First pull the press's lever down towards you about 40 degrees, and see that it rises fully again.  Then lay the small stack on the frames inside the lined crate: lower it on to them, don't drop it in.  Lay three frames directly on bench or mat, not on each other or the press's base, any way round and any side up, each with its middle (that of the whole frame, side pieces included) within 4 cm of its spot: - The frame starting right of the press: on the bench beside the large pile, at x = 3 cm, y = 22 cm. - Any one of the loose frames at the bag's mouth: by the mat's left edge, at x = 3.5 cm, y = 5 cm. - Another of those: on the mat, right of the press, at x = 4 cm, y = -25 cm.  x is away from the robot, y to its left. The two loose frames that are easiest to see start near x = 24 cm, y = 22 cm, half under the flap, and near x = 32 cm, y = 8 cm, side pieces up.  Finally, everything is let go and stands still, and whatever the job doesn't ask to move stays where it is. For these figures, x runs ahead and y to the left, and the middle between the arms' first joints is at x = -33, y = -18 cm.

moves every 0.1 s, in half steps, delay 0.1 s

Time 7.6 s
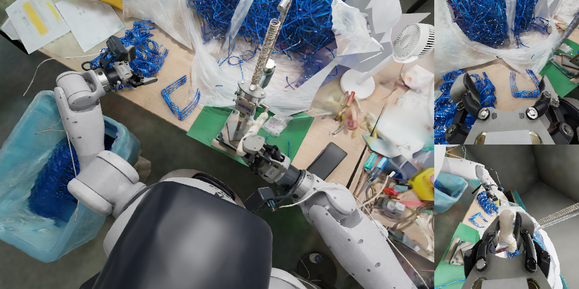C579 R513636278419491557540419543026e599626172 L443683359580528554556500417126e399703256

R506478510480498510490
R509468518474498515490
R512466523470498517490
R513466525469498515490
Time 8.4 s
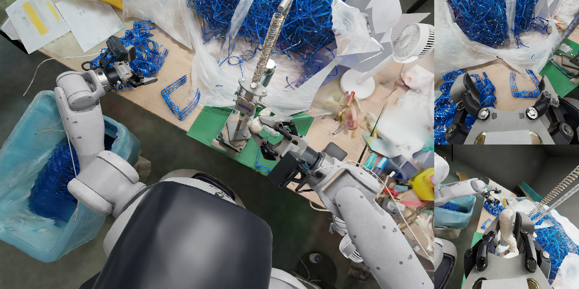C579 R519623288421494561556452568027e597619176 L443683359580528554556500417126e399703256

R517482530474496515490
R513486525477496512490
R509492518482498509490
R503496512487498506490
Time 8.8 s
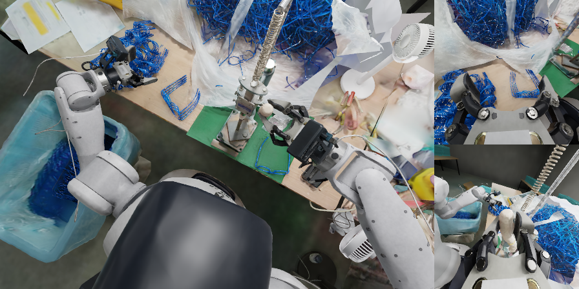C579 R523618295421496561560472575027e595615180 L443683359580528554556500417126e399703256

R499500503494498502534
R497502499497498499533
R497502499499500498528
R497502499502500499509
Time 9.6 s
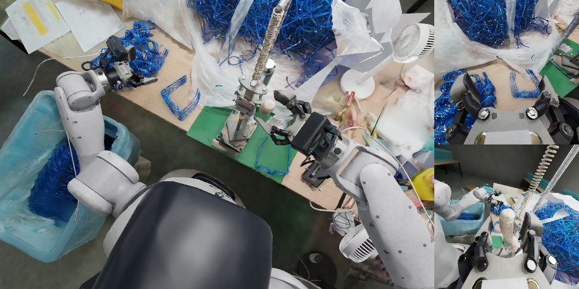C579 R524618296420497561559476577059e595614181 L443683359580528554556500417126e399703256

hold
hold
hold
R514500489 L501504497497502507460
R529500479 L503508493495506515460
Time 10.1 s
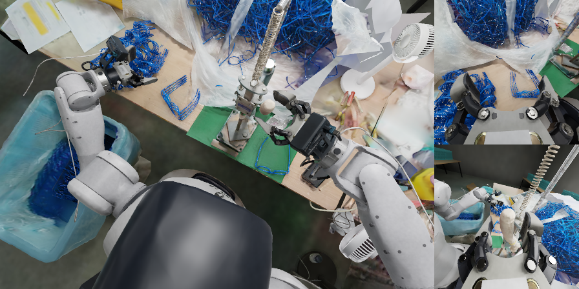C579 R524618295420497560559476577059e595615180 L443683358580528553556500417121e398702256

R556502462 L507514488491512527460e428452513
R574502448497502499500 L508520483487516535465e409430521
R591500439494508502500 L509524480484518541477
R598500434493510504500 L509526480485516543490
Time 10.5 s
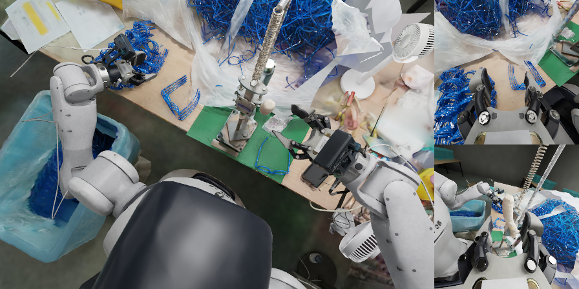C579 R535619287421499561560477577059e597622170 L444686356577547544548503413067e386693260

R603500431492510505500 L509524480487518542500e427404545
R604500433489512505500 L509522480484518541500e430390550
R606496432491514504500 L506528480483518544500
R605496430491514504500 L504528481485518543500
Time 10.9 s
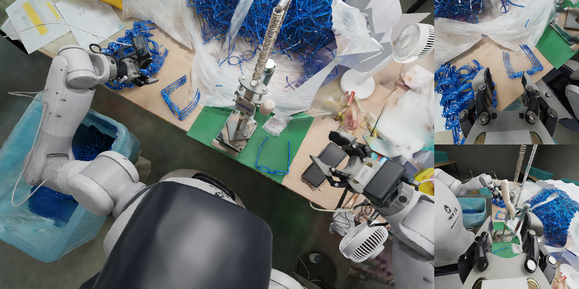C579 R555620273425502566565485574059e596637155 L446690352564571529536506407061e373675269

R606498432492512505500 L506526480485522540500e476396563
R606498432493512504500 L507524481487524539500e485388565
R604498433491514504500 L504526481489528538500
R603496434491514504500 L504526481491530537500
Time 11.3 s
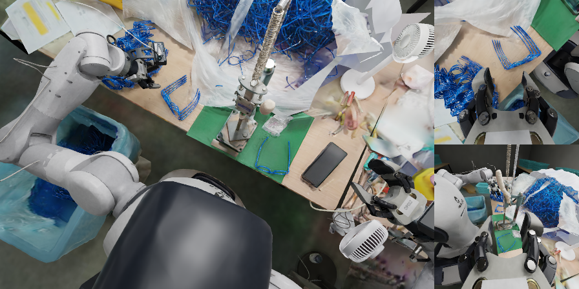C579 R576621259431506572571494570059e594651148 L448695348545588513519505402061e369656282

R589494443495510503500 L506528480490534533500
R576496451495510503500 L508526478492536529500
R554498465496508500500 L504526481494540523500
R539494475498506501500 L506524480493542519500
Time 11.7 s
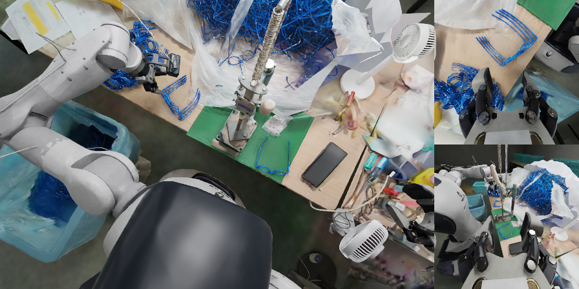C579 R592622248435508576576499565059e593657147 L449699344527596500493501400061e373643293

R520496490 L507524481494542513500
R508498497 L507524481497544509500
L508524478499538510500
L507514486500518507500
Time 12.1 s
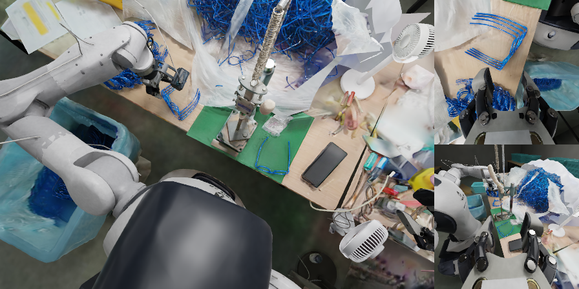C579 R595621246437508577577500564059e592657147 L451704341516598491464497407061e377635299

L503506491499506503500
hold
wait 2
Le504486502
Le508462502
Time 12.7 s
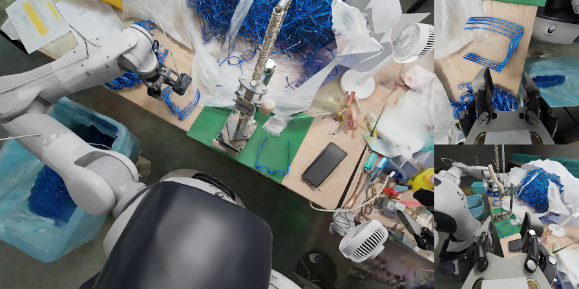C579 R595621246437508577577500564059e592657147 L452705339514599490459496409061e379632301

Le513436501
L496496505e519424500
L493496504e522424498
L495498503e527428497
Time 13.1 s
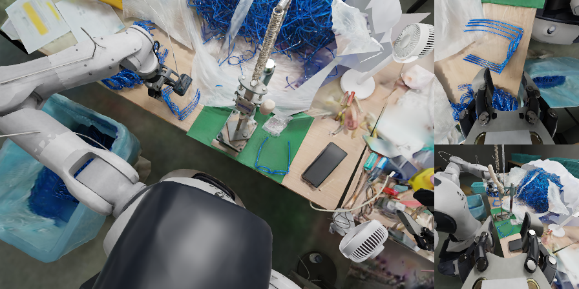C579 R595621246437508577577500564059e592657147 L452705339515598489459496409061e382622301

L495500503e531432497
L495500503e536434496
L494500502e540436496
L492500503e544438495
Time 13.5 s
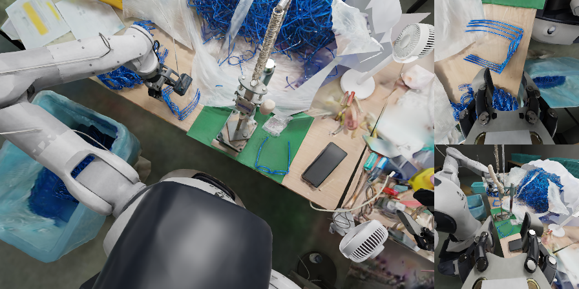C579 R595621246437508577577500564059e592657147 L453705339515598490459497409061e388609301

L494500502e536454496
L494502502
L497502502
hold
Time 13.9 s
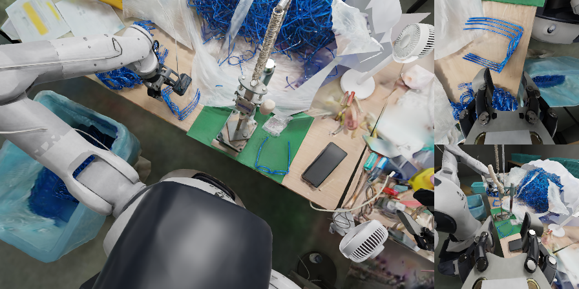C579 R595621246437508577577500564059e592657147 L452705339514598490459496409061e393601300

hold
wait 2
L502504499500510500500
L504510495499520498500
L507520486494536499500
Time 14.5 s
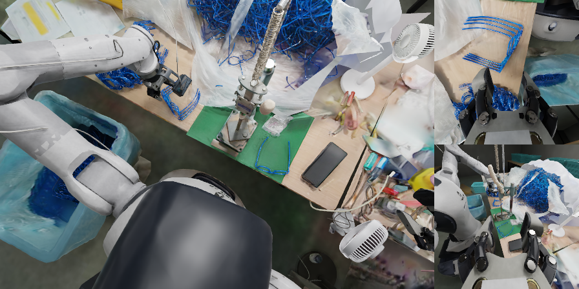C579 R595621246437508577577500564059e592657147 L451706339513599489454496411061e394602301

L510526482493548497500e525504524
L511532484493546497500e542490525
L503534486494542502500
L502548489496528500500
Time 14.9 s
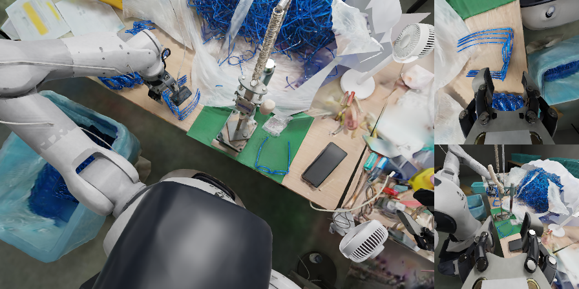C579 R595621246437508577577500564059e592657147 L453711336509598483429494430061e397604306

L506558491497516499500e541506531
L503558493497508499500e553492527
L493550497
L492544498
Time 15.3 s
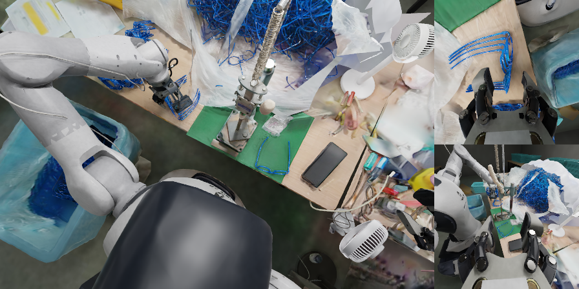C579 R595621246437508577577500564059e592657147 L454721335508598480421494438061e404606311

L497538499e542496518
L500520500501500502460e538488511
L493508500499500503460
L497502499498500501460
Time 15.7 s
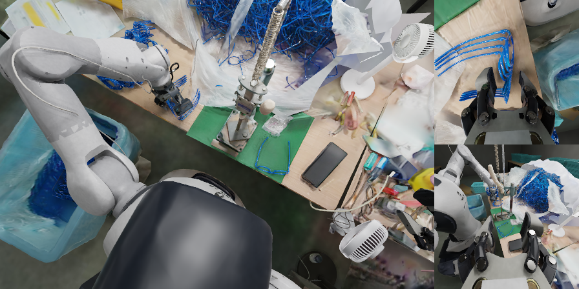C579 R595621246437508577577500564059e592657147 L454727335508598480421494438039e410606314

L497500499498500501471
L499500498501500502476
L500500500500500500476
L500500500500500500476
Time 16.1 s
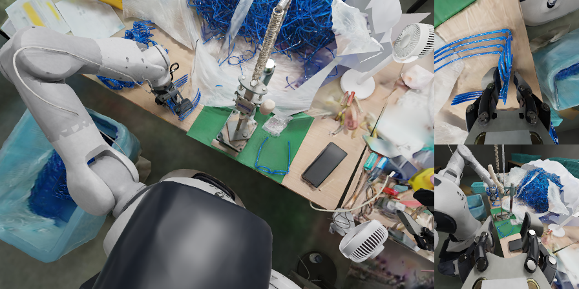C579 R595621246437508577577500564059e592657147 L454727335507598480422493438025e410606314

hold
hold
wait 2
L496480498500494500490
L495460496500488500490
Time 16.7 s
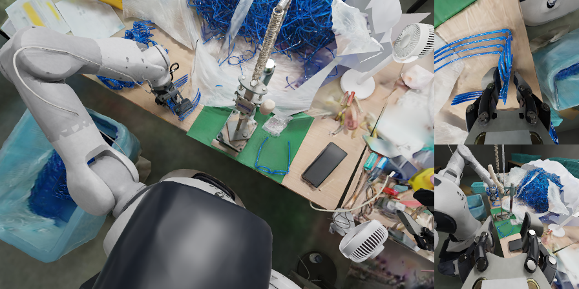C579 R595621246437508577577500564059e592657147 L453727335507598480422493438025e410605313

L493432493502480499490e497440459
L488416489502476499490e504422443
L467428486504472502490
L450450482502466503490
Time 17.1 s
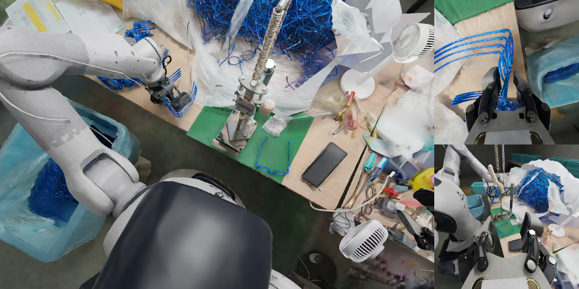C579 R595621246437508577577500564059e592657147 L452714333511598481432494427025e408595305

L422478472503458505490
L403494465506452506490e490452433
L388504455503446505490e496456434
L384506456503444505490
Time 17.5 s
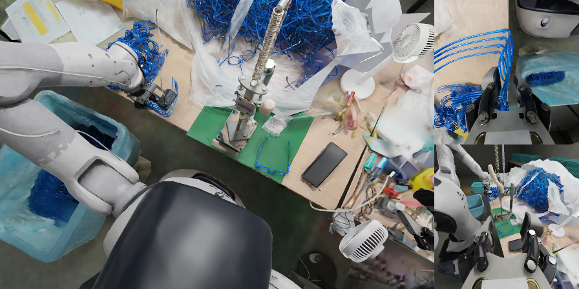C579 R595621246437508577577500564059e592657147 L436710327513598488458495409025e405586293

L384508456505444504490
L384508453504444507490
L386512452503444505490
L387516454503446505490
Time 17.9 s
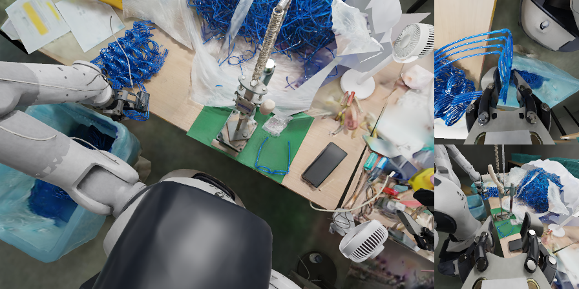C579 R595621246437508577577500564059e592657147 L414712319513599497496497400025e403581283

L388520455503446505490
L388524455502448503490
L390530454504450502490
L391536456502450503490
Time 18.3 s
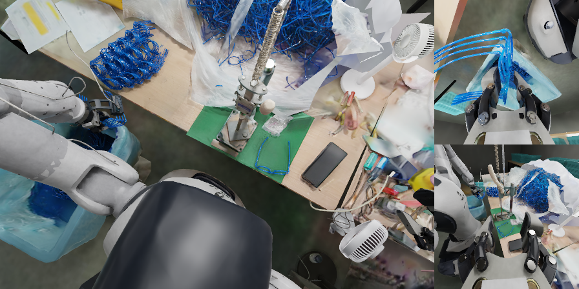C579 R595621246437508577577500564059e592657147 L392716311510599504532501405025e400582280

L393542455501452502490
L392544458501456502490
L394546457501456502490
L395548458502456503490
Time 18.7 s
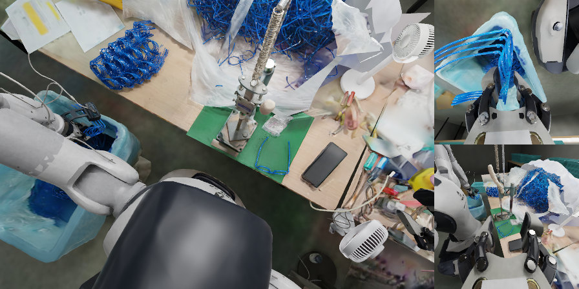C579 R595621246437508577577500564059e592657147 L371724303507599508561502421025e392589283

L399556458501458502490
L402564458501462502490
L415580464501466502490
L427592468501472502490
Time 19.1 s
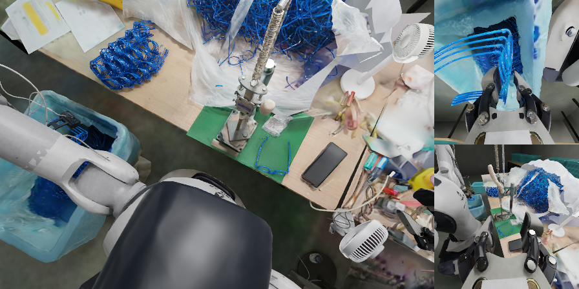C579 R595621246437508577577500564059e592657147 L351736296503599511581504442025e382602287

L453604475500480500490
L466612481498486501490
L486618490500494500490
L497618495
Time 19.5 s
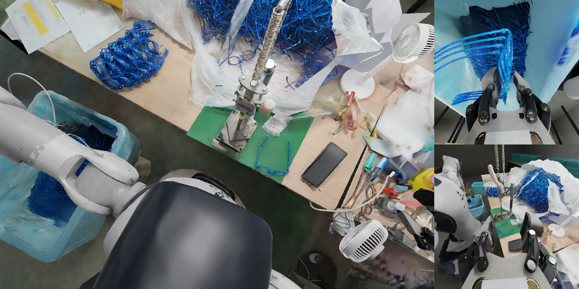C579 R595621246437508577577500564059e592657147 L342757291501599512589505454025e375623292

L504620495
L505620497
L504620495
L504620495
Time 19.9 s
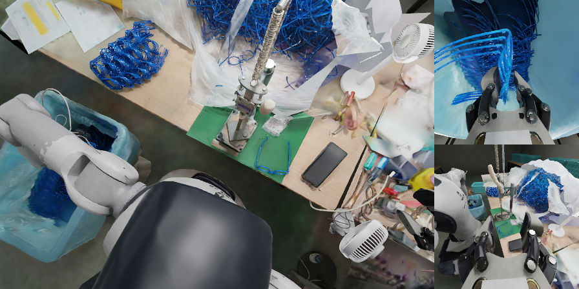C579 R595621246437508577577500564059e592657147 L343781291500599512589505455025e374647294

L505614497
L506610498
L502588499
L502568499
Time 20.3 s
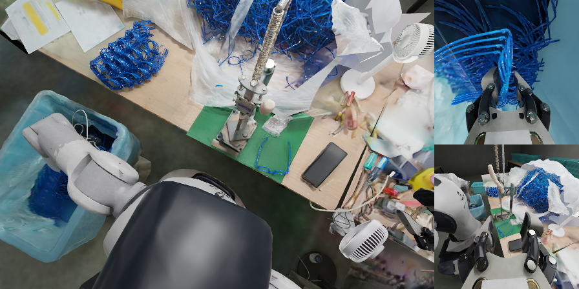C579 R595621246437508577577500564059e592657147 L344803290501599512589505454025e378670290

L497550502
L498542501
L498536501
L498532501
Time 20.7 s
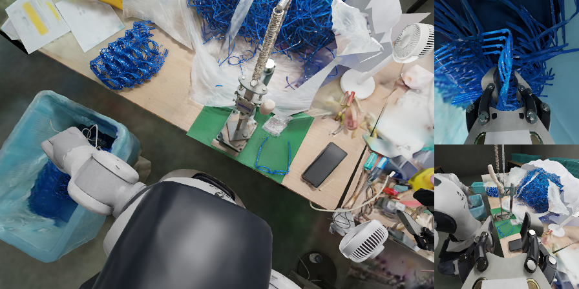C579 R595621246437508577577500564059e592657147 L344813290501599512589505454025e382682283

L498518501500500500531
L498506501500500500531
L498500501500500500526
L502500499500500500507
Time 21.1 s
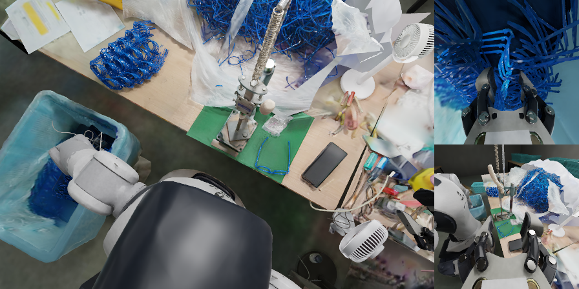C579 R595621246437508577577500564059e592657147 L343816290500599512589505454051e385687279

L503502498
hold
hold
hold
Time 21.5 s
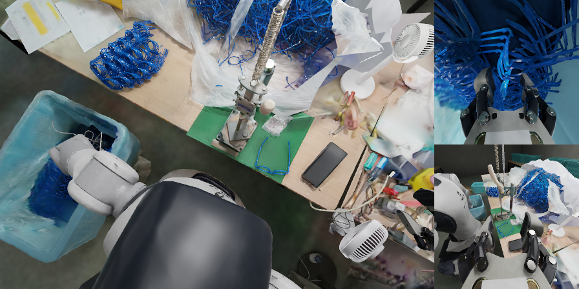C579 R595621246437508577577500564059e592657147 L344817290500599512589505454054e384685280

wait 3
L503478501
L503456501
L502414506
L505388504
L507368507
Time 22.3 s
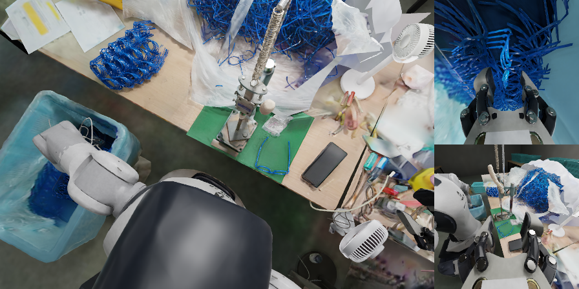C579 R595621246437508577577500564059e592657147 L344805290500599512588506453054e379672288

L512364504
L512360504
L510360505
L512362507
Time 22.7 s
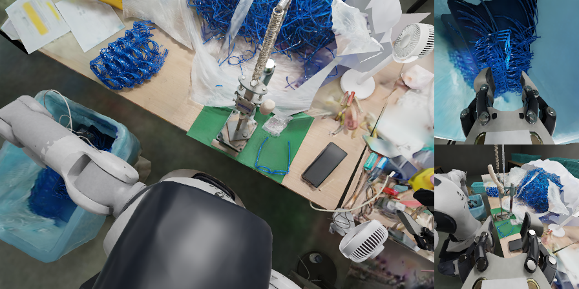C579 R595621246437508577577500564059e592657147 L345778291500599512588505453054e374643294

L513362509
L528364513500504500500
L540368517498508501500
L569386529497516499491
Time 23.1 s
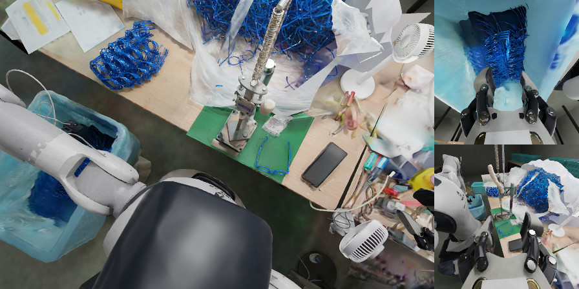C579 R595621246437508577577500564059e592657147 L348751294500599511587506452054e378615292

L589400538497524499491
L612424545497530499494
L621440548496534500500e563428490
L630454550496536500500e558444494
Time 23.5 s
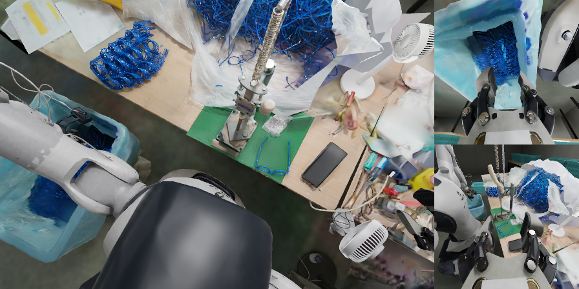C579 R595621246437508577577500564059e592657147 L365732301500600508578505437047e388595288

L628458551496538500500
L630460550496538500500
L631458551496538500500
L635460544497538499500
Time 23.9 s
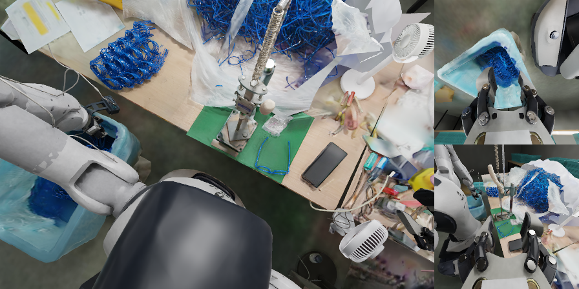C579 R595621246437508577577500564059e592657147 L390724311500600504559503420046e398586286

L636462538497540499500
L636468519496538498500
L635472510498538497500
L630478492498536494500
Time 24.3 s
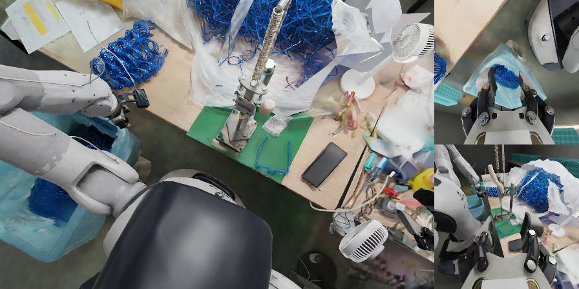C579 R595621246437508577577500564059e592657147 L416717317501600502537501407046e403583285

L627482483498534494500
L621486467494530494500
L623490459490530492500
L620492454490530492500
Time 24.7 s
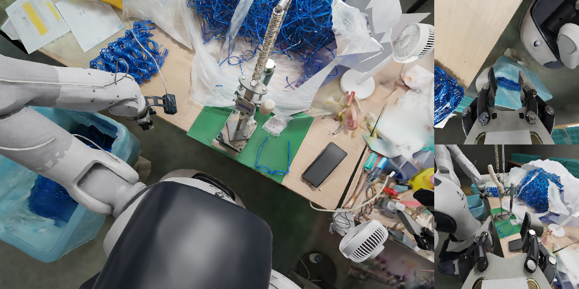C579 R595621246437508577577500564059e592657147 L441713313505600498517497401046e406583289

L619494452491530494500
L619494452497530492500
L620494454502530492500
L616494451505528490500
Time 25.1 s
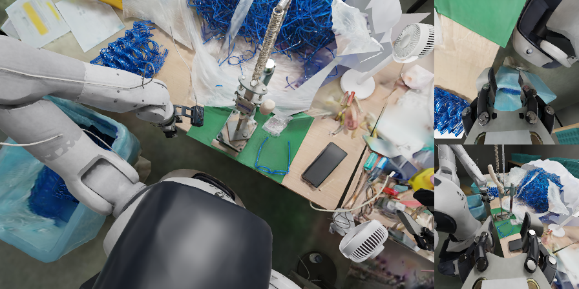C579 R595621246437508577577500564059e592657147 L464712305510599493497494400046e413586297

L616494451509524487500
L617496449507520486500
L616498447506520487500
L617498449503516486500
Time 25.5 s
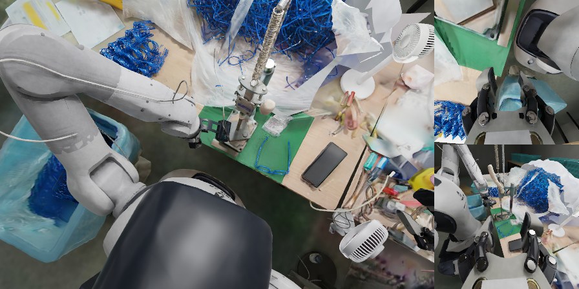C579 R595621246437508577577500564059e592657147 L488711296518598497483500401046e429586302

L617500449501514487500e586518516
L617500449501512487500e586524511
L617502446500508486500
L617502446500506486500
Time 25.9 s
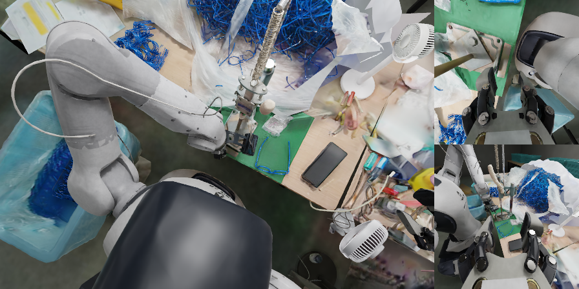C579 R595621246437508577577500564059e592657147 L511710287526596497476504403046e446589304

L616502447500506486500
L618502448500506486500
L617502449500506486500
L607502452501506487500
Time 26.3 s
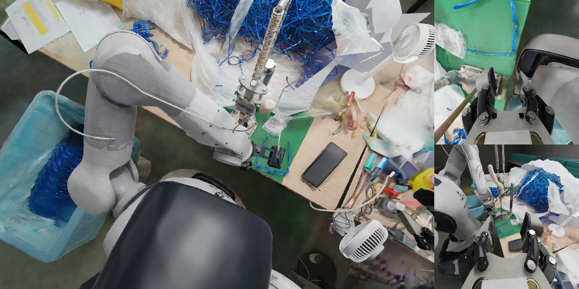C579 R595621246437508577577500564059e592657147 L534710277536593497473508404046e462594302

L597502454501504487500
L571502466501504490500
L549502476500502496500
L523502488
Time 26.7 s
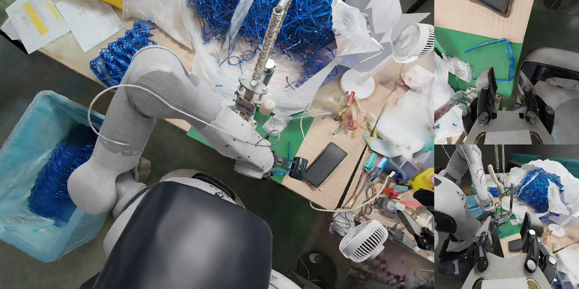C579 R595621246437508577577500564059e592657147 L551710270543590497471511405046e473599298

L507502493
L498502497
L498504497
L499504498
hold
hold
L498502497
L498502497
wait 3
L499518498
L499534498
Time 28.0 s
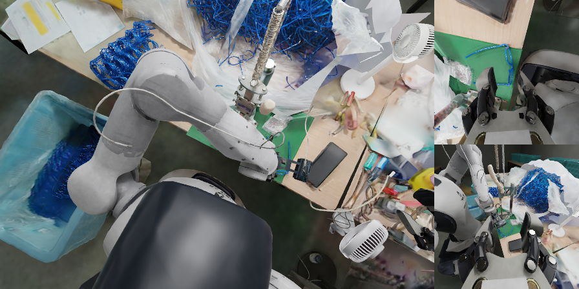C579 R595621246437508577577500564059e592657147 L553711269543590497471511405046e475600298

L497544499
L498546501
L498544501
L499540503
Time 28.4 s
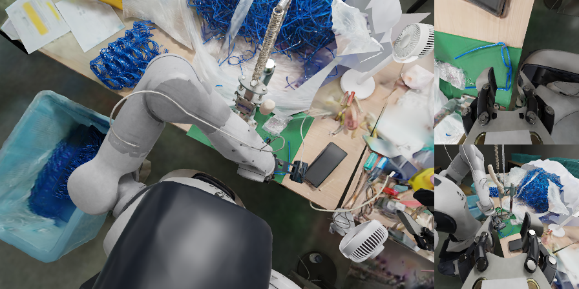C579 R595621246437508577577500564059e592657147 L553719268543590497471510405046e479604298

L501534502
L501532502
L501518502500498500460
L499506503500498500460
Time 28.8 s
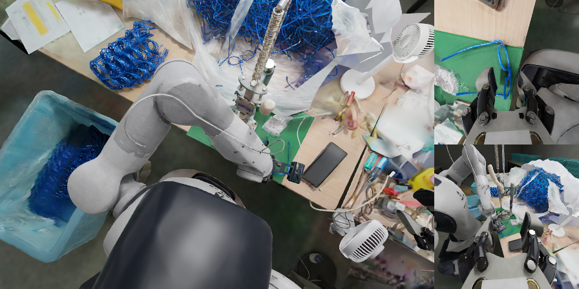C579 R595621246437508577577500564059e592657147 L552725268542590497471510405040e482609298

L502500503501500497467
L501500502501500497485
L501502502500500500485
L501500502500500500485
